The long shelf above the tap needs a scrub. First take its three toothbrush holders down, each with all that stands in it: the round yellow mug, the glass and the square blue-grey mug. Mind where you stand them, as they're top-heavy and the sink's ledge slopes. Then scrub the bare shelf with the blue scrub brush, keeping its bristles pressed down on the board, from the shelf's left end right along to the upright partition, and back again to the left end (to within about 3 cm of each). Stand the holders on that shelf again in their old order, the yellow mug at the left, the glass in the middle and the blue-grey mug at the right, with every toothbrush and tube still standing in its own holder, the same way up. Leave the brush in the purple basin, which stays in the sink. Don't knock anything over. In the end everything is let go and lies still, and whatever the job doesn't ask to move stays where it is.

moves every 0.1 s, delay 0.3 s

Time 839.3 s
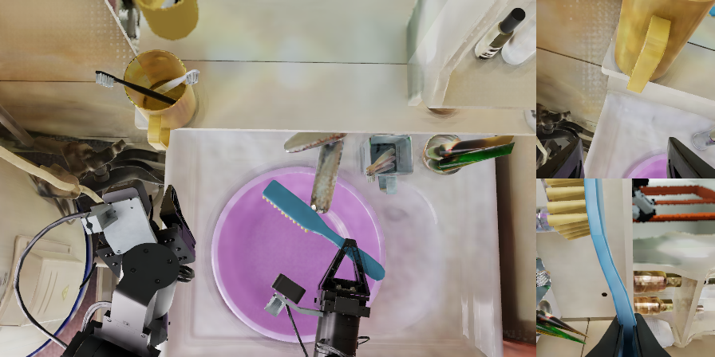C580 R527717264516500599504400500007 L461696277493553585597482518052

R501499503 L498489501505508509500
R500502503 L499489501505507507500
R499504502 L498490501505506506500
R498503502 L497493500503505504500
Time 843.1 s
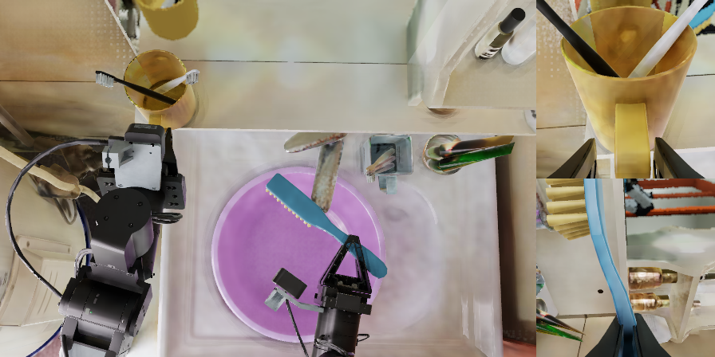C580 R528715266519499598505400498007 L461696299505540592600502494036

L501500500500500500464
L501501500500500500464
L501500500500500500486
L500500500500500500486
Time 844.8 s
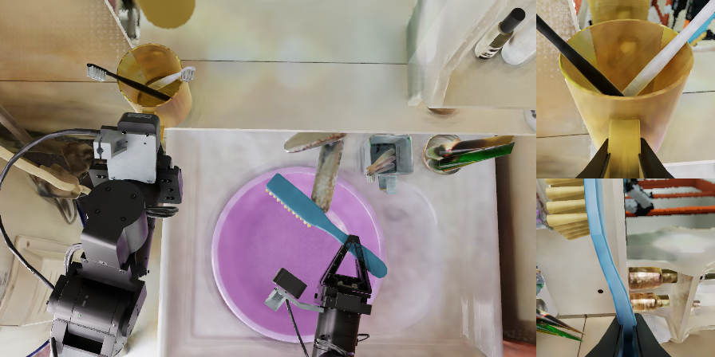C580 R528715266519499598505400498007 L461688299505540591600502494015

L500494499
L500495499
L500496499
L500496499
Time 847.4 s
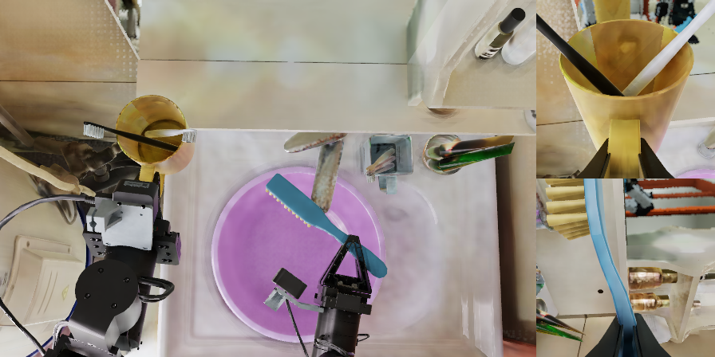C580 R528715266519499598505400498007 L463682279510536593599502489015

L501561493495501502490
L502549495495501502490
L502546496496502502490
L502546499497503501490
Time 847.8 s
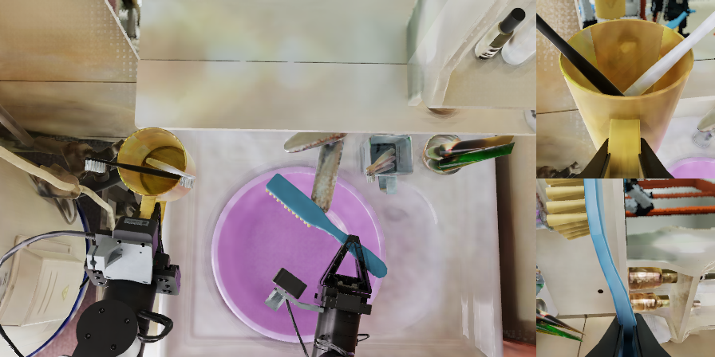C580 R528715266519499598505400498007 L463688272511534593599501488015

L502556498496504502490
L503549499495504503490
L503550498495505503490
L503550499497505502490
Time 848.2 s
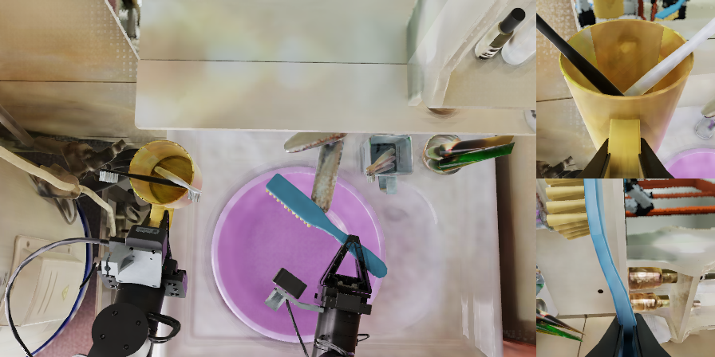C580 R528715266519499598505400498007 L463698271512533594599501487015

L502558498497505503490
L500551498495504503490
L500551500495504503490
L501549504497504502490
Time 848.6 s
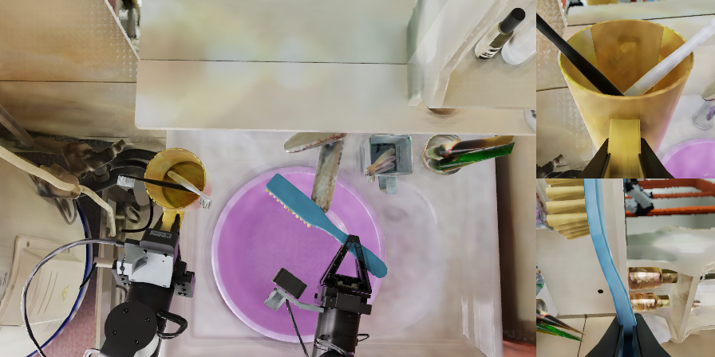C580 R528715266519499598505400498007 L466711272516532593598501482015

L503559506496505503490
L501555504493504504490
L503556508492503505490
L505551514495503504490
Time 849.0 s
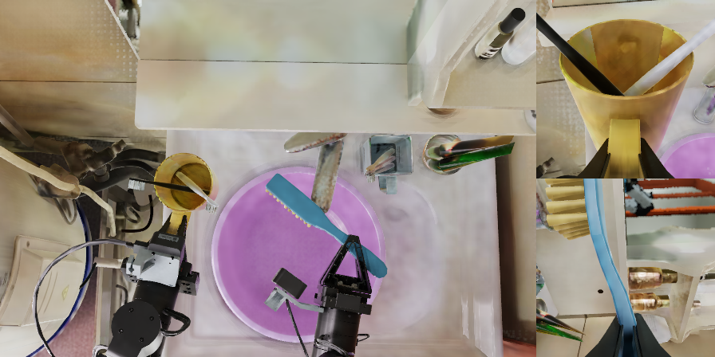C580 R528715266519499598505400498007 L467721273520528594598501479015

L505555516495503504490
L505561517493502505490
L505558520494502504490
L504551519494502504490
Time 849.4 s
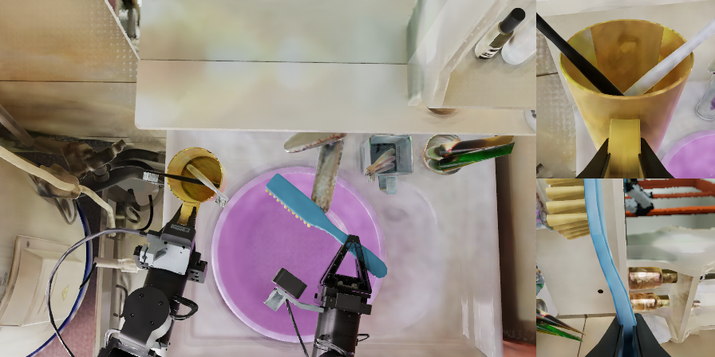C580 R528715266519499598505400498007 L469729277522527594597503476015

L504552518493502504490
L506548521495501503490
L505539518497501502490
L504536515497501502490
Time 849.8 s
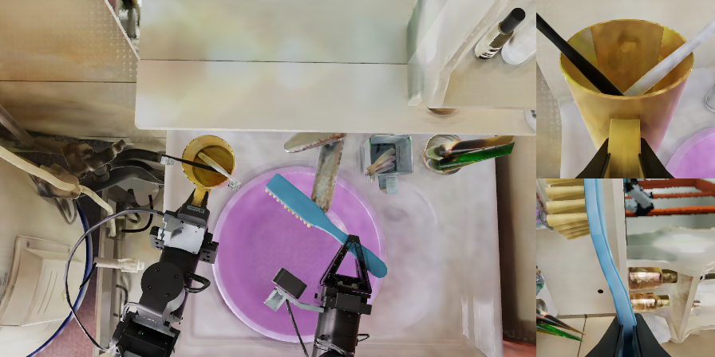C580 R528715266519499598505400498007 L472743285523529593597505474015

L503530512
L502527509
L501528506497501501490
L501525505
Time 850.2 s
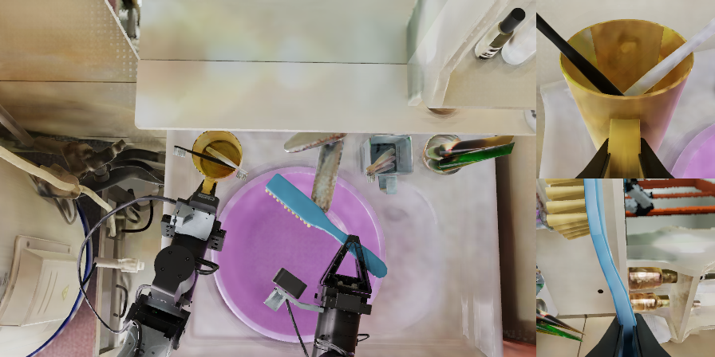C580 R528715266519499598505400498007 L474754290523530592596505474015

L501525503497501501490
L500524502497501502490
L500521501497500501490
L500521500497500501490
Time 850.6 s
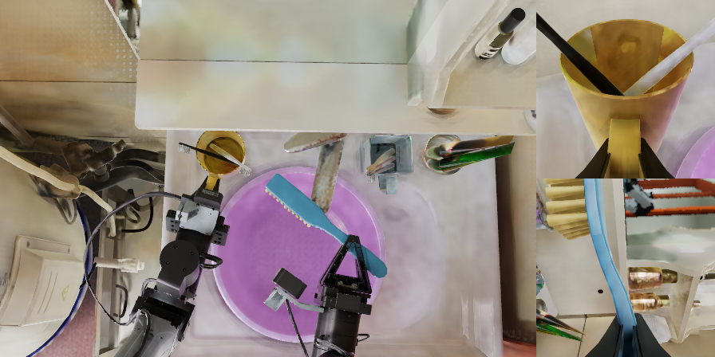C580 R528715266519499598505400498007 L475759293523530593596506474015

L499520500497500501490
L498520499496500501490
L498521499496500502490
L498520498497500501490
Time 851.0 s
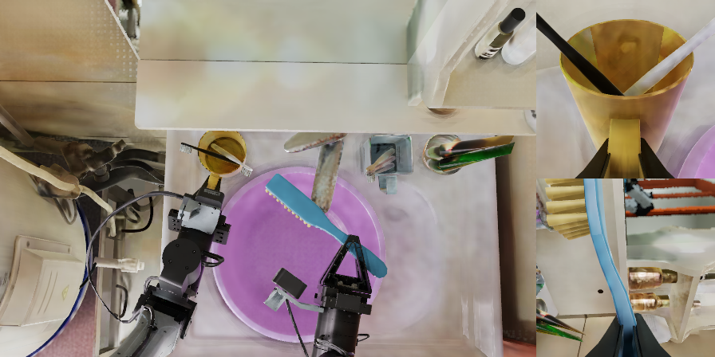C580 R528715266519499598505400498007 L475762293523529593596506474015

L498519498497500501490
L497518497496500502490
L497517497495500502540
L497517497496500502540
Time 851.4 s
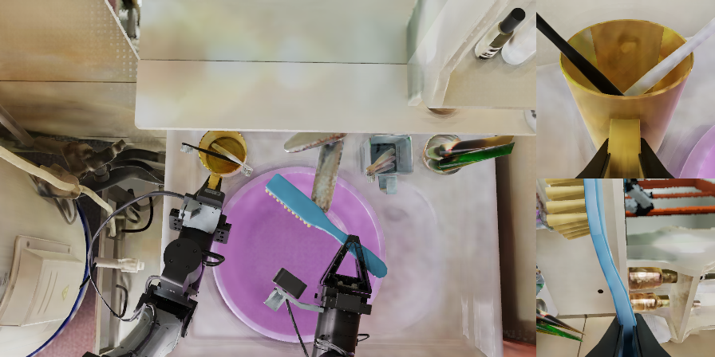C580 R528715266519499598505400498007 L475764294524529593596506474015

L498517497496500502531
L498517497496500502505
L498516497496500502500
L498513497496500501500
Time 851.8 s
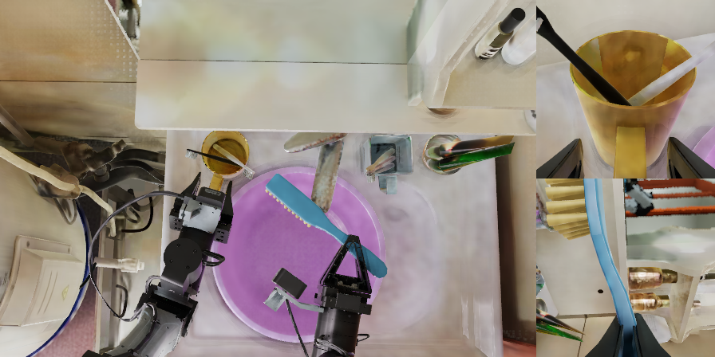C580 R528715266519499598505400498007 L475764294524528593596506474052

L498508497
L498507497
L499505498
L499505498
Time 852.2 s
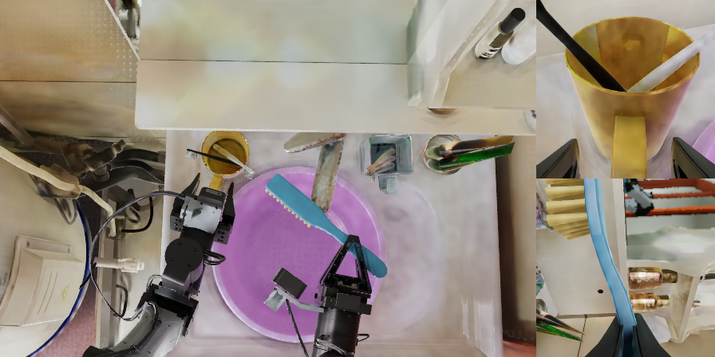C580 R528715266519499598505400498007 L475766294523531592596506474057

L499504498
L499503498
L499502498
L499502498
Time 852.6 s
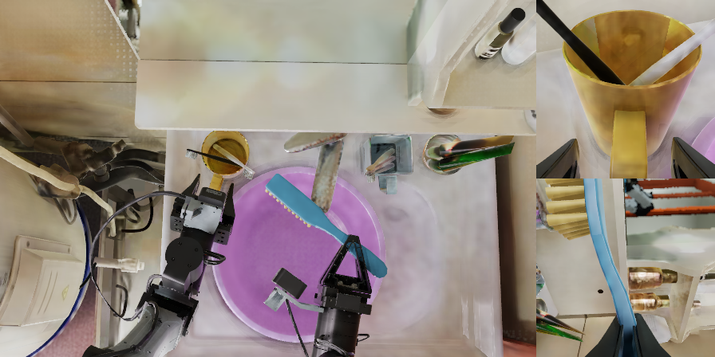C580 R528715266519499598505400498007 L475767293523532592596506474057

hold
hold
hold
hold
hold
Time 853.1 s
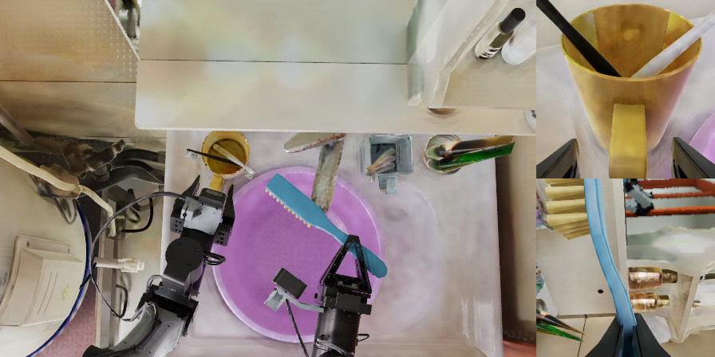C580 R528715266519499598505400498007 L475768293523533592596506473057

R495496503 L498496494
R490491505 L496493488
R481481511 L494486480
R474467516 L493473476504500499500
R472462515503501503494 L494469477505500498500
R470463514502501503494 L495471475505500498500
R470465515502501502494 L495475472504500499500
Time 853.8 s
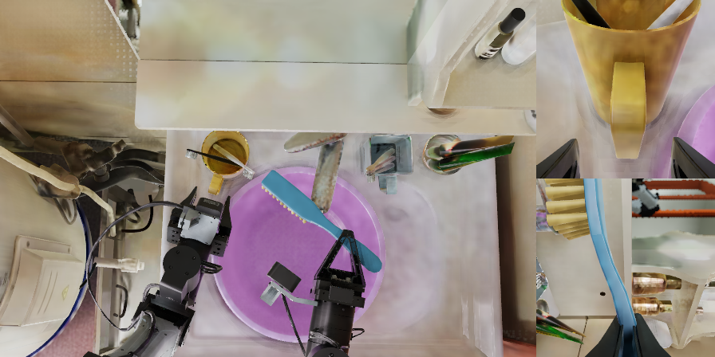C580 R525715268519502598502400501007 L473770287523537590596506473057

R468464516503501503494 L494476469503500499500
R477471510503502503494 L497478478504500499500
R475474511502502502494 L498480486504499498500
R472473513 L499486490503499499500
